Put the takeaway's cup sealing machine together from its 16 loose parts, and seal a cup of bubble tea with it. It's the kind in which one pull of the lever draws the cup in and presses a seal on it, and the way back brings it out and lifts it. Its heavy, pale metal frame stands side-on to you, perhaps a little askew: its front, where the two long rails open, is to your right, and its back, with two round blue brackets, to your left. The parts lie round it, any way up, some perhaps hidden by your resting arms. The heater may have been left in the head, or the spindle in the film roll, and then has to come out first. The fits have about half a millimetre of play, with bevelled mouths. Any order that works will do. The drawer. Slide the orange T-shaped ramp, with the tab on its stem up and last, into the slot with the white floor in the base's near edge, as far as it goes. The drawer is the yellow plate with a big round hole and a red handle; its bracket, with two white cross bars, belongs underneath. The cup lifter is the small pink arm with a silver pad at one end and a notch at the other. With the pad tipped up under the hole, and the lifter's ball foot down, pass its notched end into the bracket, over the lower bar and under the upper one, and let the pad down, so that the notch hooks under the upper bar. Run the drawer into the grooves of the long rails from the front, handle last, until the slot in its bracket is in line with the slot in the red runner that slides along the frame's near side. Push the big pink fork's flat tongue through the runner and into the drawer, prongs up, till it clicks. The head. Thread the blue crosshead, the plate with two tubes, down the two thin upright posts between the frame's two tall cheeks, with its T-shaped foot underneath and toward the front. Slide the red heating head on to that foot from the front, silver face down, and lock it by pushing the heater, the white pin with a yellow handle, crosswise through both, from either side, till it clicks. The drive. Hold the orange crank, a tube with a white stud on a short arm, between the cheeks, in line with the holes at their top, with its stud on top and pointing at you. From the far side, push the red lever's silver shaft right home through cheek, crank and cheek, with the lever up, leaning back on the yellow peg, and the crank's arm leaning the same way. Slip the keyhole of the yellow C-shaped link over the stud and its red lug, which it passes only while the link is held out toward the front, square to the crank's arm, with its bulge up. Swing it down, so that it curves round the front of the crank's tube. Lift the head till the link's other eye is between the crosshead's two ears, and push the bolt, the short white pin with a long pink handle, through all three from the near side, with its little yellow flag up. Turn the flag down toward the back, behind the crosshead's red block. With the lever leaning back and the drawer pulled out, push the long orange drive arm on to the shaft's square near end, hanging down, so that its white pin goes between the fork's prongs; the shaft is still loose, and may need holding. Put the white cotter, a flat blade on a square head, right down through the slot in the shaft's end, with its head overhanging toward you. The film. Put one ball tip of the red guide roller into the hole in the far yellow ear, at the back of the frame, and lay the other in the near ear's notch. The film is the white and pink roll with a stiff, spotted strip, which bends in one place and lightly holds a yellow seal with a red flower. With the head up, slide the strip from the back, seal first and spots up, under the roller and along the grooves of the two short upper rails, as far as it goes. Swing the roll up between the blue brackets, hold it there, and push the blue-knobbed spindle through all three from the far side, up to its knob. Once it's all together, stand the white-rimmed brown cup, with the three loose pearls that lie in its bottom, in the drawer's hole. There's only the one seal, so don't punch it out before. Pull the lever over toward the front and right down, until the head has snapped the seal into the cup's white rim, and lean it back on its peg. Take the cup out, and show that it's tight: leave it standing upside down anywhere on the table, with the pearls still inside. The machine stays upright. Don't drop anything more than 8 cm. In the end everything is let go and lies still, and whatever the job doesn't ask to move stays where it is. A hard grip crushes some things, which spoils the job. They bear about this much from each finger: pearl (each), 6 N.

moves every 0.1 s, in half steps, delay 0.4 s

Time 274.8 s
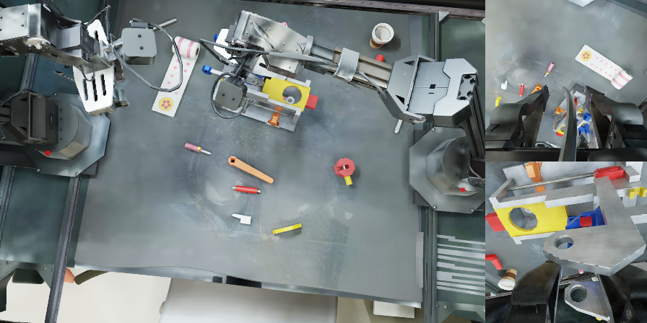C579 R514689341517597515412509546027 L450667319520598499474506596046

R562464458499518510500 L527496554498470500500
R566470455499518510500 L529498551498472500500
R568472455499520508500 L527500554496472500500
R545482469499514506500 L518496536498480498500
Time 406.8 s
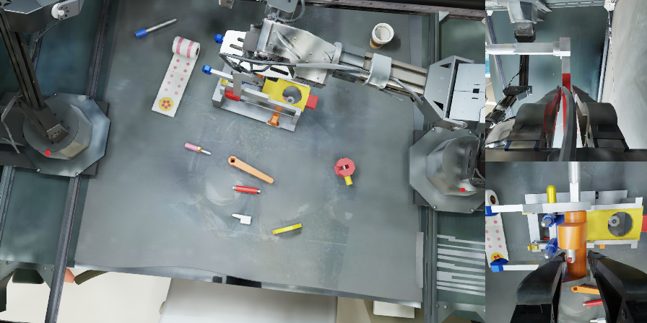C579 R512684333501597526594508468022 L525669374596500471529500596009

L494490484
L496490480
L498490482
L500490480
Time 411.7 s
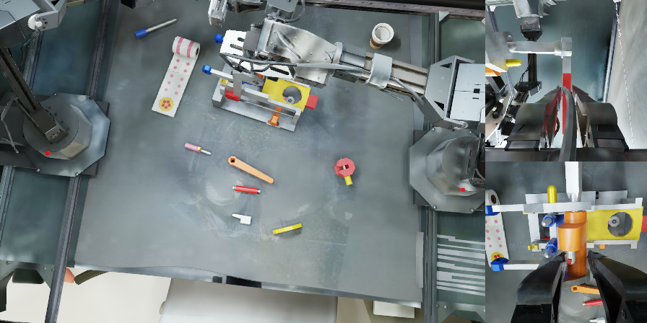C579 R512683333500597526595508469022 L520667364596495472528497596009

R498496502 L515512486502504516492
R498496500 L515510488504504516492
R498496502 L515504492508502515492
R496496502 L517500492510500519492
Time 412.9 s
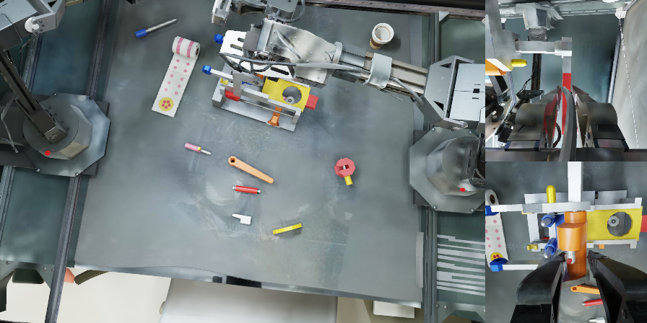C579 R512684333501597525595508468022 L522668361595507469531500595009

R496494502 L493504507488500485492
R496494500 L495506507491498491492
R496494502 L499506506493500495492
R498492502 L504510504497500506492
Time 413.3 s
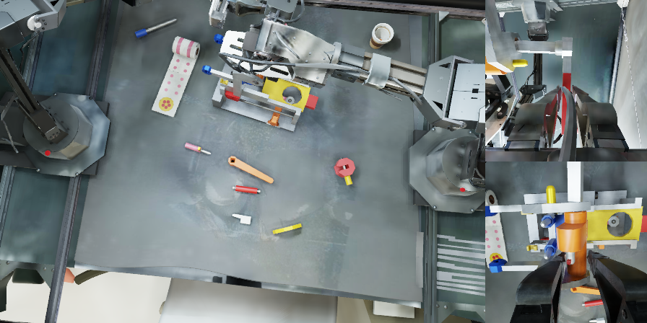C579 R512684333501597525595507468022 L520667361595498469531497595009

R496492502 L510508503501500514492
R498494502 L510506503501500512492
R496492502 L508502503505498506492
R496492502 L506500503
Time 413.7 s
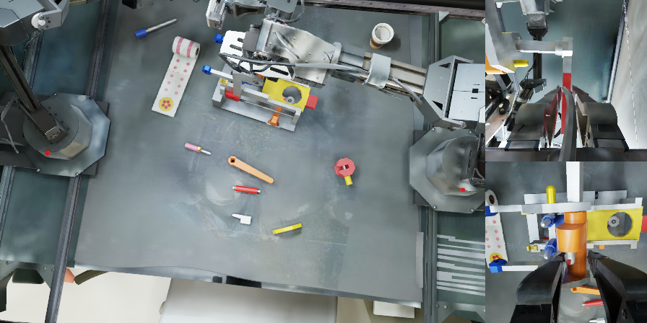C579 R512684333501597525595507468022 L519668362595494469531499595009

R496494502 L506502501
R496494502 L504500504
R496494502 L504502504
R496494502 L504502504
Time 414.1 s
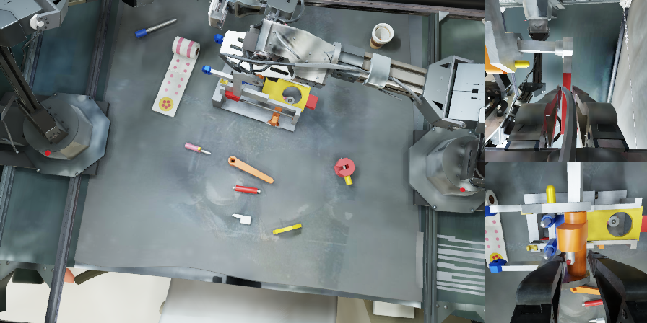C579 R512684333501597525595507468022 L520668361595499468532501595009

R496492502 L504502504
R496494502 L504502504
R496494502 L504502504
R496494502 L504502504
R496492502 L504502504
R496494502 L504502502
R496494502 L504502502
R496492502 L502500504
R496492502 L502500504
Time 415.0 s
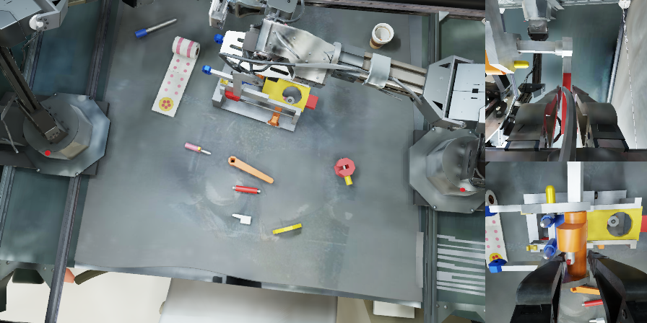C579 R512684333501597525595507468022 L521668361595499469531500595009

R496494502
R496494502
R496492502 L502500504
R496494502 L502502502
R496494502 L502502504
R496494502
R496494502
R496494502
R496492502
R496492502
R498494502
R498494502 L500504498
R496494502 L495508494500496500492
R498496502 L493508489
R498494502 L490506485
R498496500 L490506477498502502492
R498496500 L489506475
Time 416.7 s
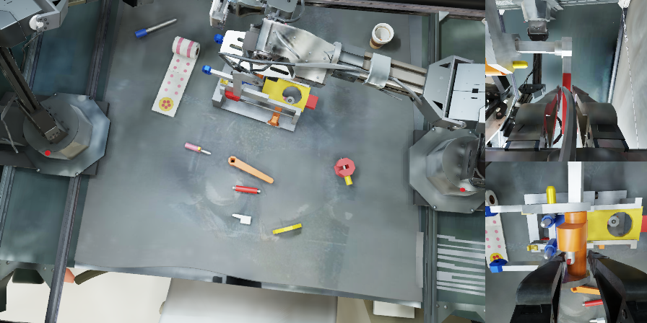C579 R512684333501597525594507468022 L521668361595499469531498595009

R498494502 L489506469498506504492
R498496502 L489508467498506504492
R498496502 L489506473498504504492
R498494502 L490504479
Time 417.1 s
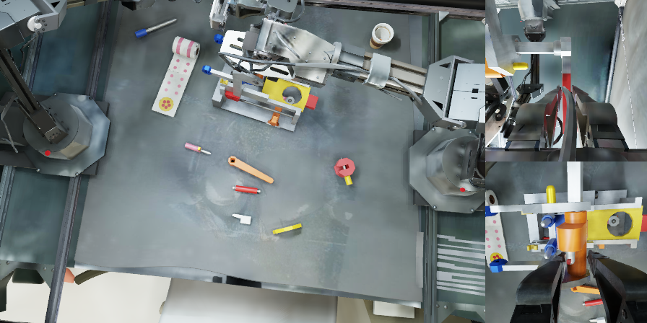C579 R512684333501597525594507468022 L521668361596498471529499596009

R498494502 L492504481
R498494502 L492506481
R498496500 L492504481
R498494502 L494504481
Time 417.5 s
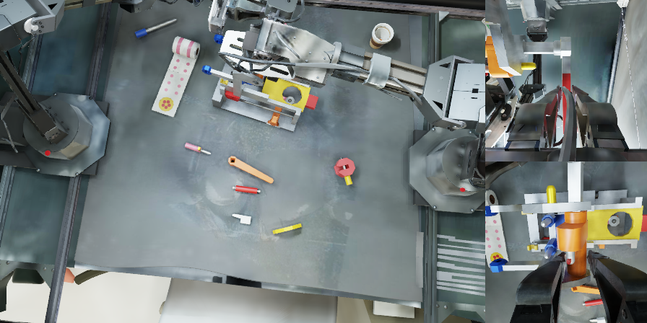C579 R512684333501597525594508468022 L520668359596499471529499596009

R498496502 L494504481
R498494502 L494506481
R498496502 L494504482
R498494500 L492506483
R498494502 L494506482
R498496502 L500500500500500500492
hold
R498496500
R498496502
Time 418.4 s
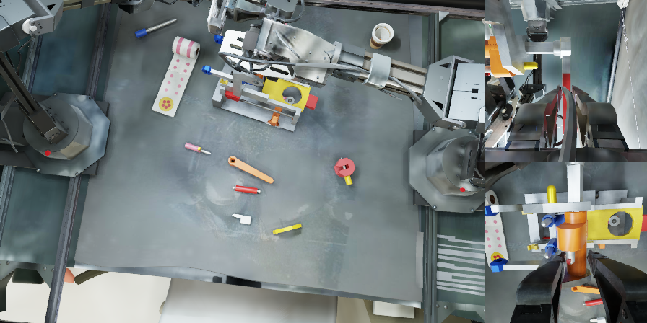C579 R512684333501597525594508468022 L520668359596499471529499596009

R498496500 L497504494498502496493
R498496500500500502500 L493506491495504492493
R498496498 L491508489493504489493
R498496498 L493510487493506491492
L495510486493506495492
L499510486496504498492
L504508483501504508492
L510508481502506516492
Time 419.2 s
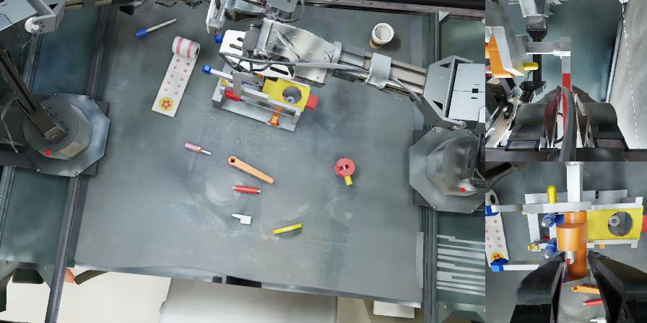C579 R512684333501597525594508468022 L519668359596494471529499596009

L510506483504504516493
L510504483508504517493
L512502483508504521493
L508502483508504515493
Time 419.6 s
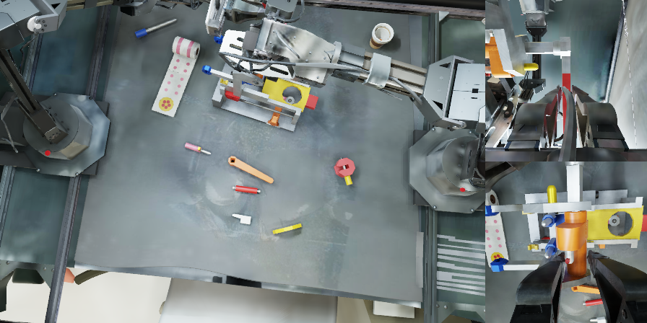C579 R512684333501597525594508468022 L519669359596495471529500596009

L505500485505504508493
L503498486
L497500488499504494493
L491498491497504486493
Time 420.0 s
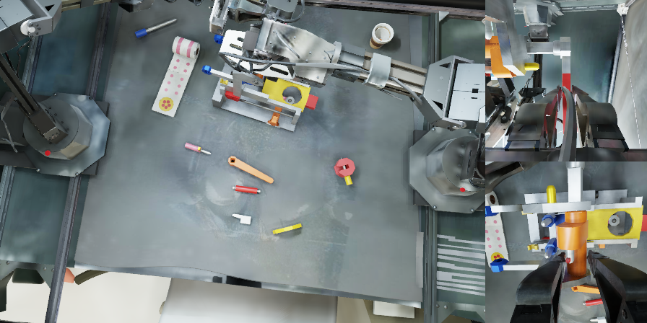C579 R512684333501597525594508468022 L521669358595506471529500596009

L493500491495504488492
L491502493490504485493
L489502493490504481493
L489504493490502485493
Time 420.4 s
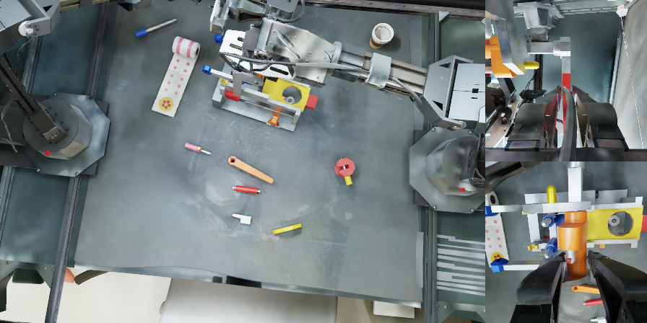C579 R512684333500597525594508468022 L520668358595504470530499595009

L493504493493502493493
L495506492496502496493
L499508492499504506493
L505508487502504516493
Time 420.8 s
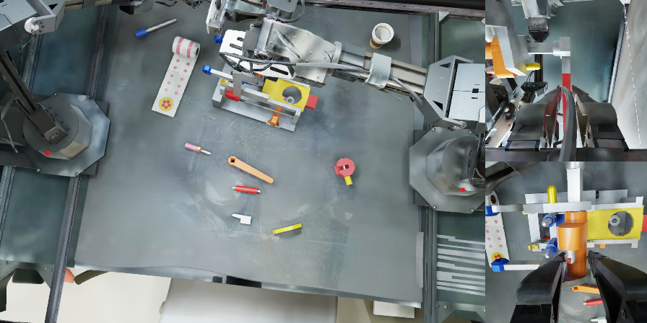C579 R512684333500597525594508468022 L519668359595494470530498595009

L507506489503504514493
L505502489503502508493
L503502492
L501502492
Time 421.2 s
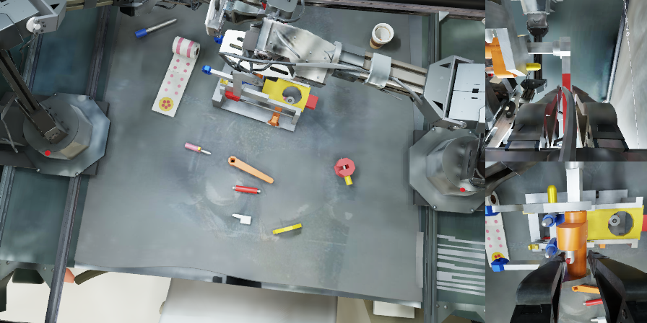C579 R512684333500597525594508468023 L519669358595496470530500595009

L501502492
L501502492
L501502492
L501502492
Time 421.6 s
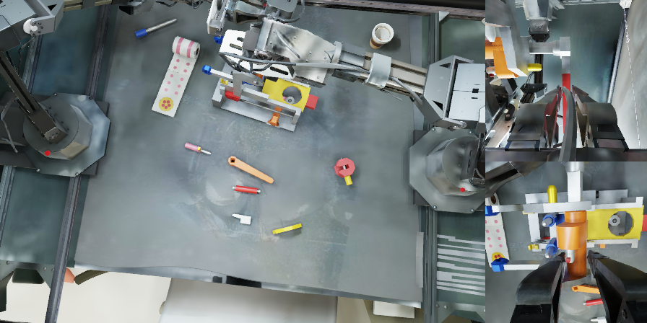C579 R512684333500597525594508468022 L520669358595498470530500595009

L501502492
L501502494
L501502494
L501502494
L501502494
L501502494
L501502494
L501502494
L501502494
L501502494
L500502496
L500502496
L500500496
L500500496
L500500496
L500502496
L500500496
L502502496
hold
R500500500500502500514 L500500496
R500500500500500500511 L500500496
R500500502500500498506
R503506508
R503510508
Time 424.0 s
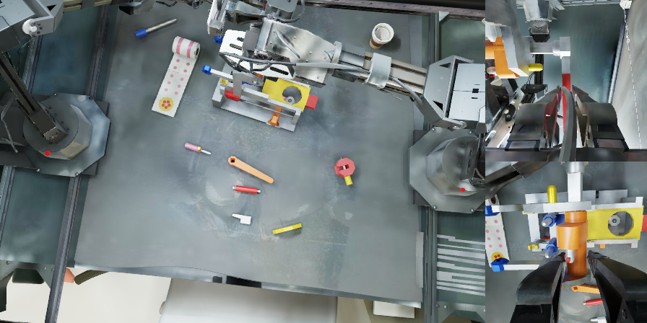C579 R512683333500597525594508468027 L520669357595499469531500595009

R505512508
R505498506
R504484502
R504474500
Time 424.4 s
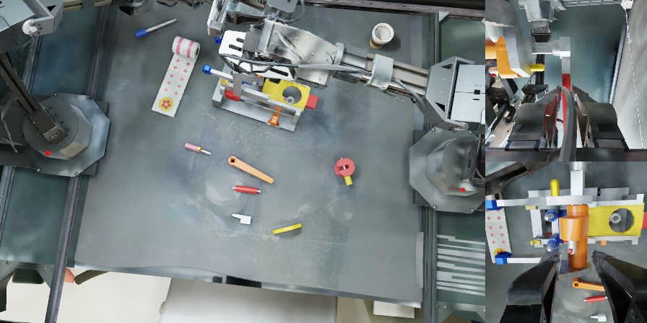C579 R511682332499597526595510469033 L520669357595499469531500595009

R502474496
R502488498
R502508500
R501518506
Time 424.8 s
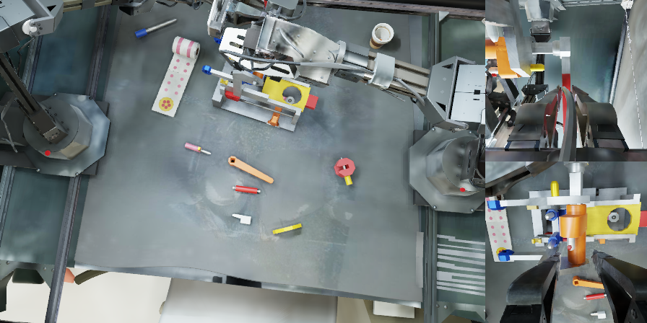C579 R512677332499597526594510468033 L520669357595499469531500595009

R501520506
R501520506
R501522506
R501522506
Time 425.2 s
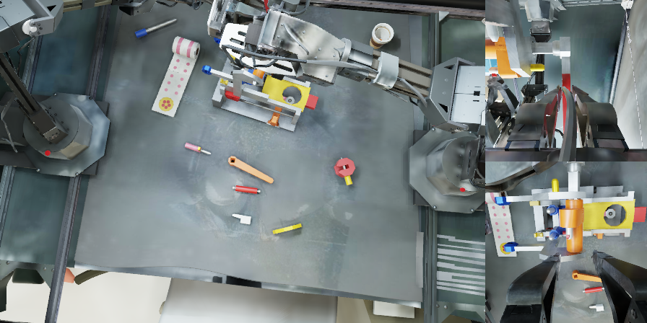C579 R512673331498597526594510468033 L520669357595499469531500595009

R501520506
R501522506
R501520506
R501520506
R501520506
R501520506
R503520506
R503514506
R503510506
R503510506
R503510506
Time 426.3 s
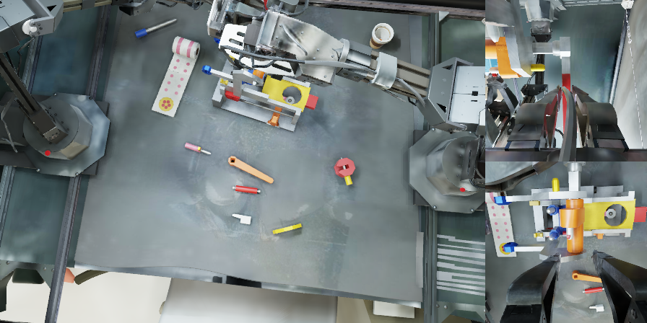C579 R511675331499597525594509468033 L520669357595499469531500595009

R503510506
R503510506
R503508506
R503508506
R503506506
R503504506
R502506504
R503506506 L500500496502500502493
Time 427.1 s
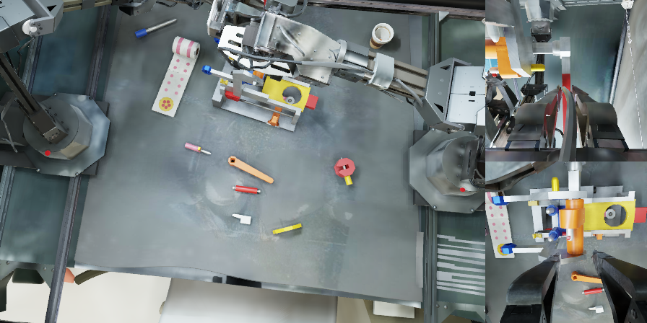C579 R511675331500597525594508468033 L520669357595499469531500595009

R503506506 L501496492502498504493
R503504506 L499496488
R502504504 L498496484
R502504504 L497496486
R502506504 L497496486
R503504506 L496496484
R502504504 L495496486500502498493
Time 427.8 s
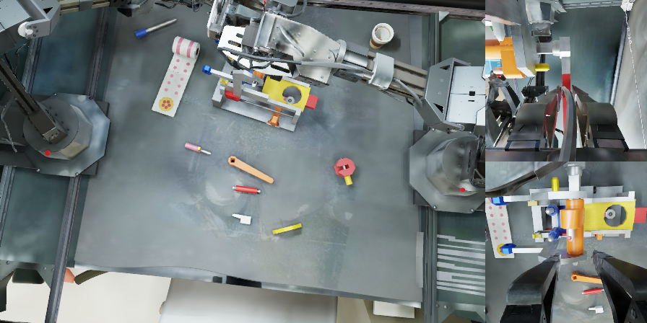C579 R511675331500597525595508468033 L519669355595501470530500595009

R502504504 L496496484
R503504506 L494496484
R503504506 L496496484
R502504504 L496496484
